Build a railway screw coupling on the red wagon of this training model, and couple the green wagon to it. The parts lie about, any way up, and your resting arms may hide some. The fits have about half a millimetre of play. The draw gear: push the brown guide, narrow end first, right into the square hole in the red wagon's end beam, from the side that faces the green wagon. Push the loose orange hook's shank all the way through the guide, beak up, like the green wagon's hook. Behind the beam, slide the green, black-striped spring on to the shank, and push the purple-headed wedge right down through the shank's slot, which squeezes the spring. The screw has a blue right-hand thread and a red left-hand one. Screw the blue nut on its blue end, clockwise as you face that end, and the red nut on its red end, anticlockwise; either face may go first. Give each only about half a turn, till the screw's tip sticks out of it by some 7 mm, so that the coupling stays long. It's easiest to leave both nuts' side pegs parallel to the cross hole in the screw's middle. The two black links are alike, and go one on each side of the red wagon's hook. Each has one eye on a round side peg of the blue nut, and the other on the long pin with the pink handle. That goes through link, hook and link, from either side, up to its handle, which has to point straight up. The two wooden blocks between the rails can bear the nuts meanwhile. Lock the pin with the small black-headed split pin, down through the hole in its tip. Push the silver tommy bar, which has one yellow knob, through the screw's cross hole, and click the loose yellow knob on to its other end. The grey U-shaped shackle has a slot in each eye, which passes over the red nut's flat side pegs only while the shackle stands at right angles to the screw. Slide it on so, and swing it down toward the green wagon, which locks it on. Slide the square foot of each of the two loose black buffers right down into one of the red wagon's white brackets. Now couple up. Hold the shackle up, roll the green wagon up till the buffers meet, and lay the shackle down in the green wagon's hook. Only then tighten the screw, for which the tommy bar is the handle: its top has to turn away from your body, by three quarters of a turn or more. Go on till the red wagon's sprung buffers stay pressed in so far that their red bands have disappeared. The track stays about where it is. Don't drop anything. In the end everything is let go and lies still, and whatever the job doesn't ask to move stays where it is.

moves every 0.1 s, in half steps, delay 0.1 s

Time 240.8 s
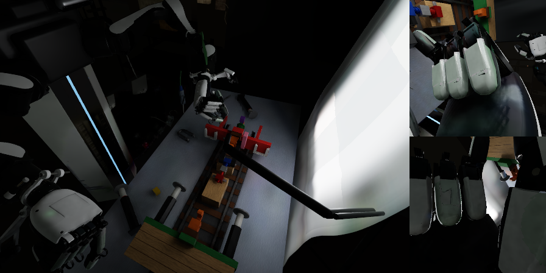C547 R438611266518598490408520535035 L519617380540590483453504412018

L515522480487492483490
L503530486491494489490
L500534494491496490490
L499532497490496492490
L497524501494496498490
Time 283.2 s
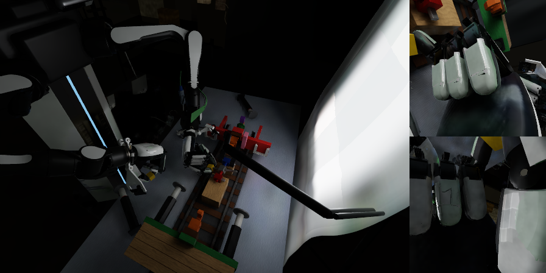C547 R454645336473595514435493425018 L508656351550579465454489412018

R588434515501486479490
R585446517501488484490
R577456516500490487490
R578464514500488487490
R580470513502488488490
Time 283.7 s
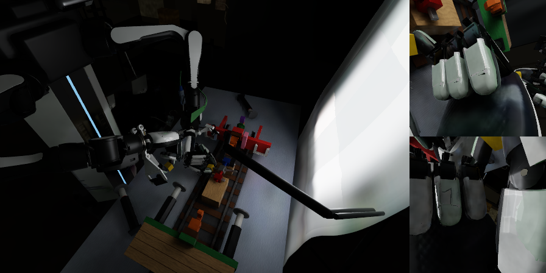C547 R472633338484598511440499420018 L508656351550579465454489412018

R577474510501490490490
R577478510501490490490
R579480510501490490490
R578484508501490492490
R578488508501490492490
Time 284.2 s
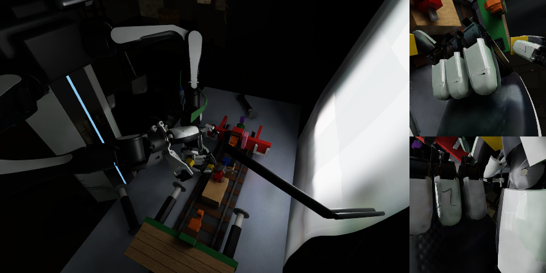C547 R492629338492599510446504416018 L508656351550579465454489412018

R578492508501490492490
R576494507500492494490
R576496505500492494490
R578498506501490492490
R575502505501490492490
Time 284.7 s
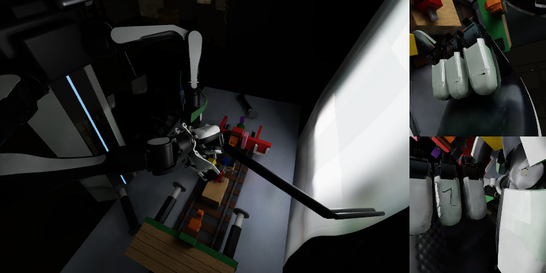C547 R509629338497600509451507413018 L508656351550579465454489412018

R573510502500490494490
R573516502500490494490
R571518501501492492490
R563524503501490492490
R550528502500490494490
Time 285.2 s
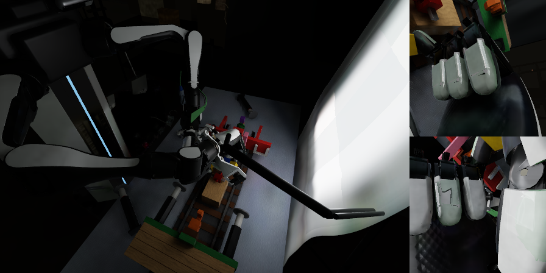C547 R528633336506599509458511410018 L508656351550579465454489412018

R539526503501492496490
R530520504501494496490
R527514503501494496490
R518506504
R507506505501496498490
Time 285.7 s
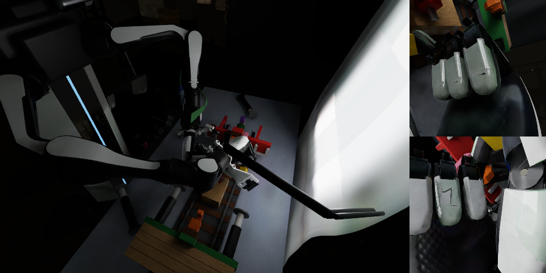C547 R535639335508599508462511408018 L508656351550579465454489412018

R502506507501496496490
R498508506501496496490
R497510503
R498508499501496498490
R498506499
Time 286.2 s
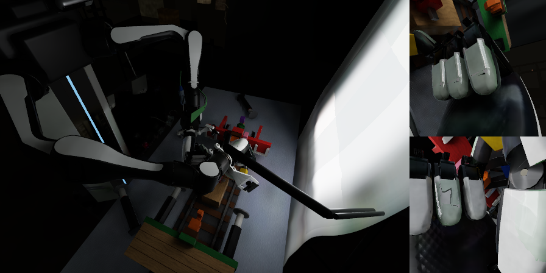C547 R535642336510599508463512408018 L508656351550579465454489412018

hold
R499494502
R501490503
R501488503
R502490501
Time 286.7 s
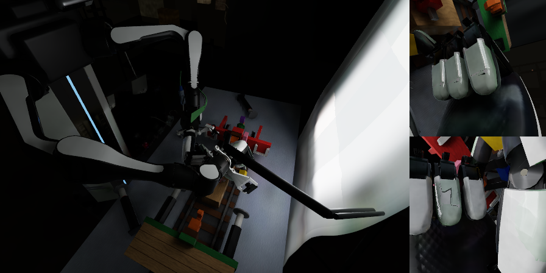C547 R535644336510599509464512407018 L508656351550579465454489412018

R502492501
hold
hold
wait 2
R493502502501500498490
R489504502501500496490
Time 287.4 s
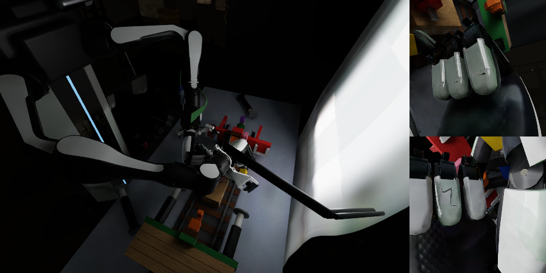C547 R535643337511599509465513407018 L508656351550579465454489412018

R487504500
R486508497
R488508498501502498490
R489506501
R489508501
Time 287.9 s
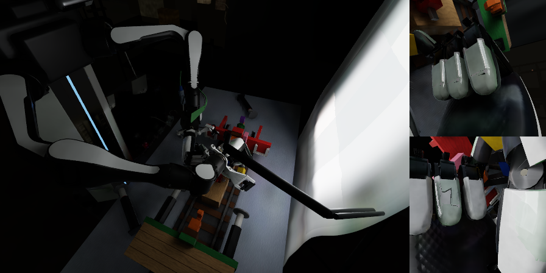C547 R533643338514599510465515407018 L508656351550579465454489412018

R492508497
R492506497
R492506499
R491508501
R493506502
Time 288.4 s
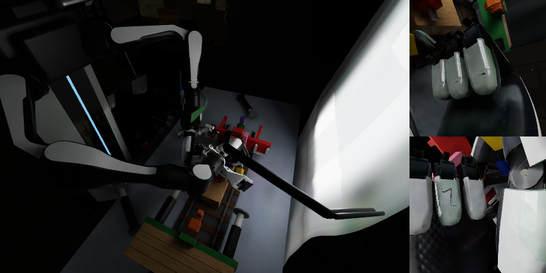C547 R532643338515598510465515407018 L508656351550579465454489412018

R494506500
R494506500
R496506501
R495506502
R495506502
R496506501
R495506502
R496504501
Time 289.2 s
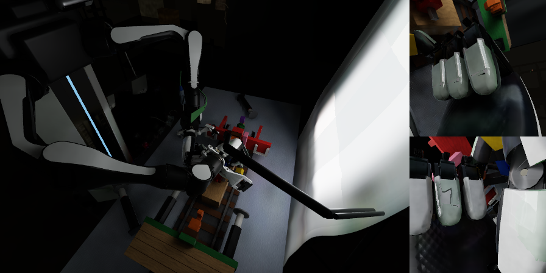C547 R532643338515598510464515408018 L508656351550579465454489412018

R497504501
R497504501
R497504501
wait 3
R506498496
R511492491501500496490
R512492496
R511490498
R511488499
R511488499
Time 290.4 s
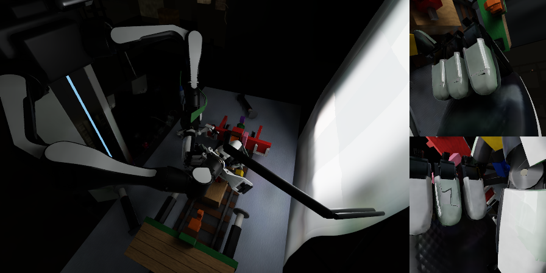C547 R532644337514598510465515407018 L508656351550579465454489412018

R511488499
R511488499
R509490499
R508490501
R506492500
R505494498
R501498496
hold
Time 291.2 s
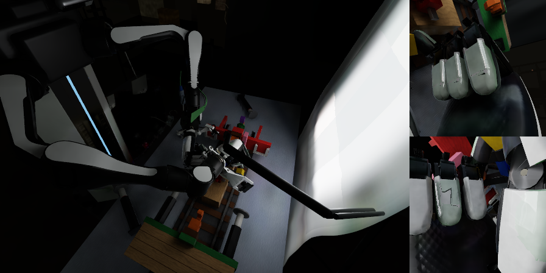C547 R532643337515598511465516408018 L508656351550579465454489412018

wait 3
R499502504498500506490
R499506508494500511490
R502502505495500507490
R504498506
R500498500
R497500497
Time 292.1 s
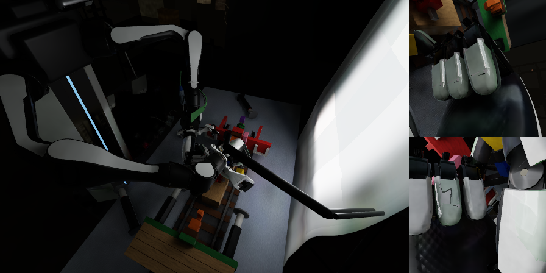C547 R532644338511599508464512407018 L508656351550579465454489412018

R496498499
R496498501
R497500501
R501502503
R499504502
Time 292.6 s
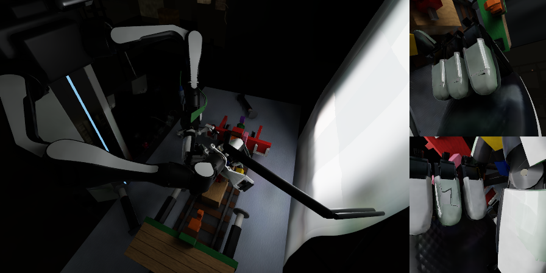C547 R532644338511599508464512407018 L508656351550579465454489412018

R496504501
R496502501
R494502500
R493502502
R492504504
R494504504
R494504504
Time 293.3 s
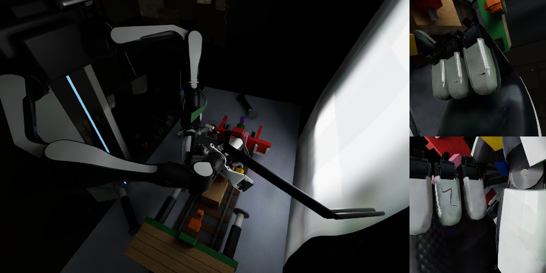C547 R532643338511599508463512408018 L508656351550579465454489412018

R494504504
R495504502
R495504502
R494504504
R495504502
R495504502
R497504503
R497504503
R497504503
R497504501
R498502499
R498502499
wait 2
R503500497
R506496494
R511494493499502497490
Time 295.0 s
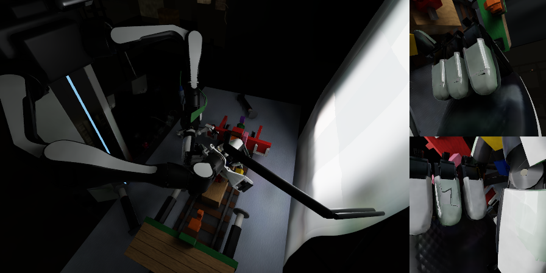C547 R531644337511599509464512408018 L508656351550579464454489412018

R514492496
R513490498
R511490499
R511490499
R511490499
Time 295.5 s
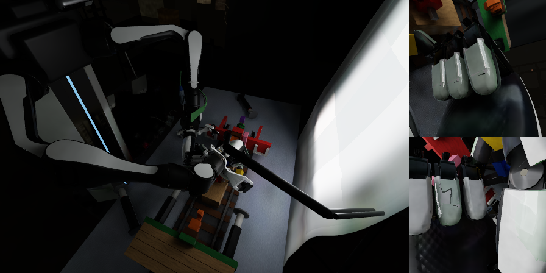C547 R532644337510599508464511407018 L508656351550579464454489412018

R511490499
R509490499
R507492498
R505494498
R503498497
hold
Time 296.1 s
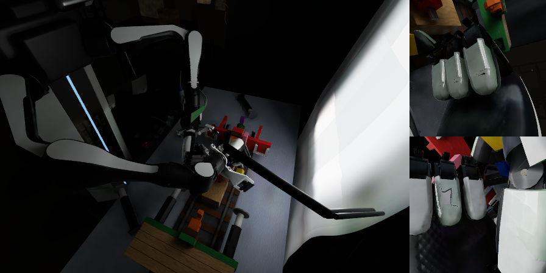C547 R532643337511599508464512408018 L508656351550579464454489412018

hold
R502500501501498503490
R503504503500496506490
R502504505
R501502511
R497502509
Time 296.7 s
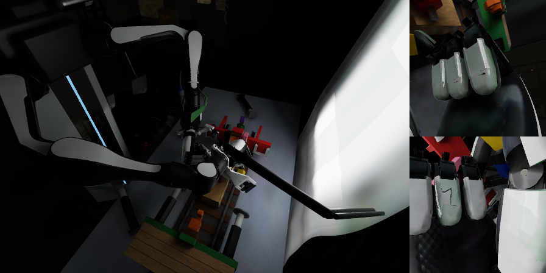C547 R533644337509599508464511407018 L508656351550579464454489412018

R496504501
R494502498
R492500499
R493500502
R495500502
R499504502
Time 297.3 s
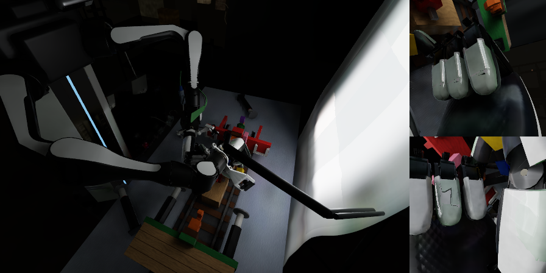C547 R532643338509599508465511407018 L508656351550579464454489412018

R500506500
R498506499
R494506498
R492504499
R492500499
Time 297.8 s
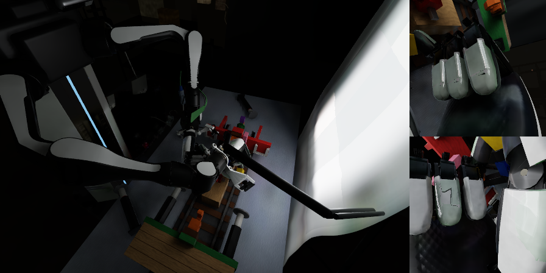C547 R532644338509599508465511407018 L508656351550579464454489412018

R493502502
R493506502
R492506504
R492506504
R493504502
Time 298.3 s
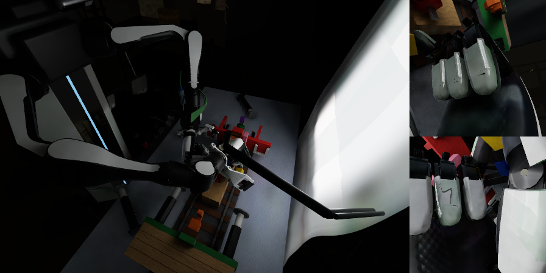C547 R532644338510599508464511407018 L508656351550579464454489412018

R495504502
R495504502
R495504502
R495504502
R495502502
R497502503
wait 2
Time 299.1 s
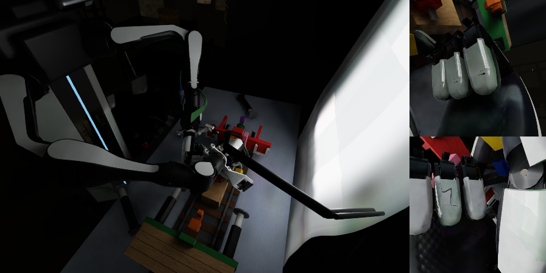C547 R531644338509599508465510407018 L508656351550579464454489412018

hold
R494502504495502502490 L503498499
R491504507487506506490 L504496499
R490504511490502505490 L504496499
R494500511 L506496500
R494502506515494493490 L506496500
R491504507528488486490 L506496500
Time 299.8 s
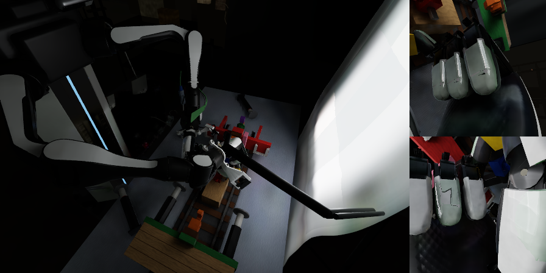C547 R530645339510599505464508407018 L508656351549579465454489412018

R485510501520492496490 L505496498
R484512505508496503490 L507494498
R488510511489502509490 L509494499
R485512512473510516490 L510494501497498497490
R488508515480504510490 L512494502
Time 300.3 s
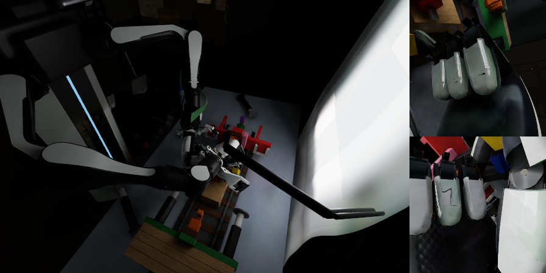C547 R529645339507600506462508408018 L508657351549580465454489412018

R486508516493498502490 L513492500
R485510512514490496490 L513492500
R486510510529484491490 L513492500
R487512506522490499490 L511492499
R487514506507494505490 L511492499
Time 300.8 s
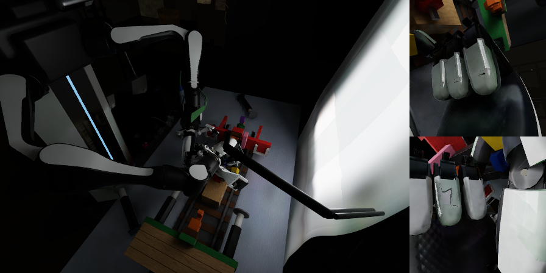C547 R528645340513598512467516407018 L508656351549580464454489412018

R492510512488502511490 L513492500
R492510512475510517490 L513492500
R494506511480506510490 L510494501
R497502508493500502490 L508496501
R496502501510494497490 L500500500
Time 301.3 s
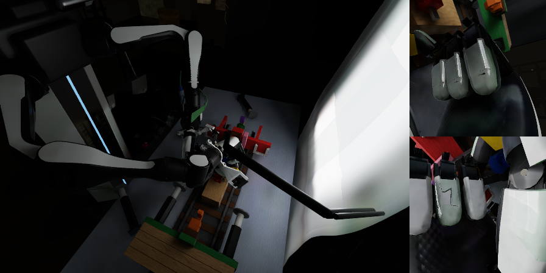C547 R528646340507600502462505408018 L508656351549579465454489412018

R499502497518492491490 L496502501500500500490
R498504493517494493490 L493506502
R499504489509498499490 L489508502503502503490
R505502487 L487512502502502505490
R506500487498502499490 L487512502
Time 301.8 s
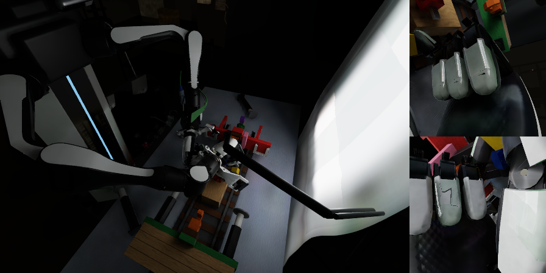C547 R529645340512598513467516407018 L509656351550579464454489412018

R505498493493504502490 L487510502
R505498493489508502490 L487510502
R505496491491506501490 L487510502
R505496491 L487510502
R505496491 L487510502
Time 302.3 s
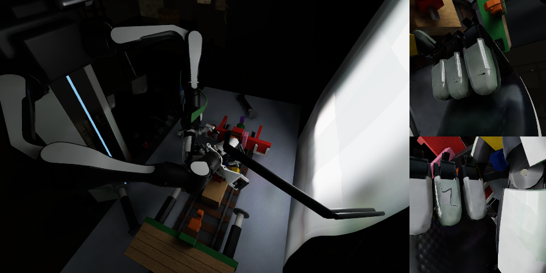C547 R529645340510599509465512407018 L509656351550579464454489412018

R505498491 L489508502
R505498491 L489506501
R505498491 L492506499
R505498493 L492504499
R505498493 L492504499
R504498495 L494504500
R504498495 L494502500
R504498495 L494502498
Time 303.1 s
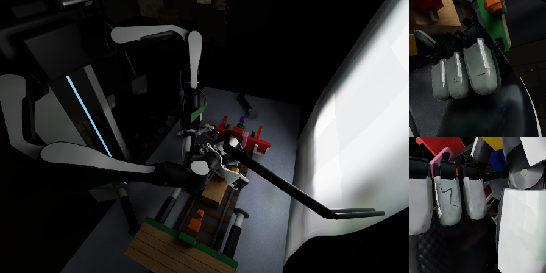C547 R528646340509599508465511407018 L508656351550579464454489412018

R504498495
R503498497
R503498497
R501498496
R501498496
R501498496
R501498496
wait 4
R497502503 L504498501
R493506508502498501490 L508494501
R493506508501498503519 L506496500
R495504509501496503519 L504496499
R495504509499496502515 L504496499
R492508512501496503509 L504494499
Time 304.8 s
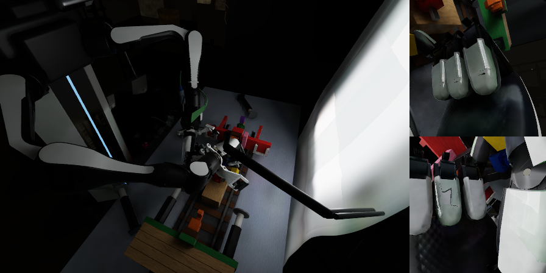C547 R529645339510599508463512408023 L508657351549580465453489412018

R489510519501494503507 L504494499
R489512519501494504506 L503494499
R490510516501496504505 L503496499
R492508512501496503505 L503496499
R495504509500498500505 L503496499
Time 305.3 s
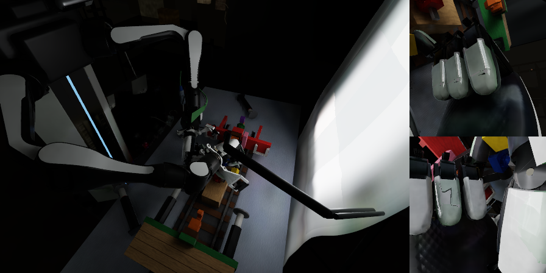C547 R529645339510599508464511408027 L508656351549580465454489412018

R498502506500498500505
R502488501
R506478496
R508480496
R508480494
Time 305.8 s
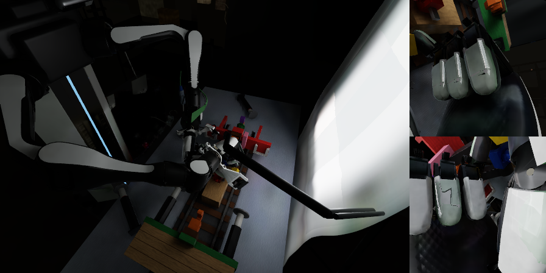C547 R528644340509599509465511407027 L508656351549580465454489412018

R507482492
R507480492
R507480492
R507480492
R507482492
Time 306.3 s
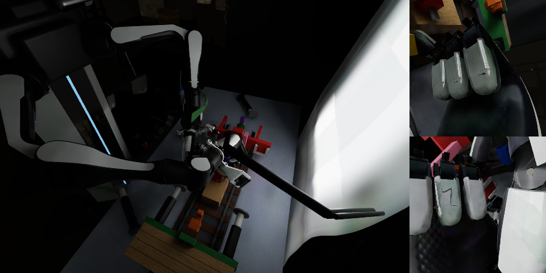C547 R529641340509599509466511407027 L508656351549580465454489412018

R505488493
R502492494
R502496494
R502496494
R501498496
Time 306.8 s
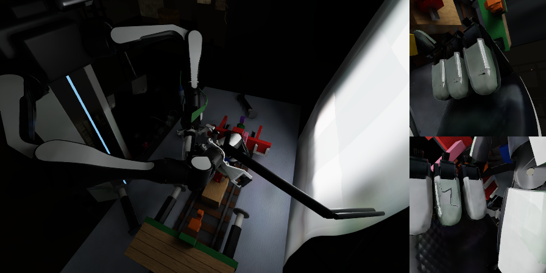C547 R530639339509599509465511407027 L508656351549580465454489412018

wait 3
R480490478500508500500 L498496499504500508490
R459482458502514501500 L497492501509500516490
R447478444501518498500 L499488502511498518490
R447478433501520498500 L502488501511498518490
R444478430500520500500 L504488501511500518490
R443478432500520500500 L506488502511500517490
